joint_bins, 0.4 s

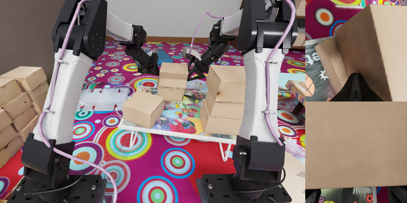R joints -6 126 107 -60 -37 -85, 472 -178 324, 21 59 -78, 98 -17 13, 72. L joints -19 131 109 -37 33 -12, 493 -36 317, 23 -66 -72, -36 -74 57, 0. Camera -183 11 623, 82 -3 -57, -2 -100 2

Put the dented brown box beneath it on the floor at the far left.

145 108 126 132 136 162 207 142 110 130 91 141 154 0
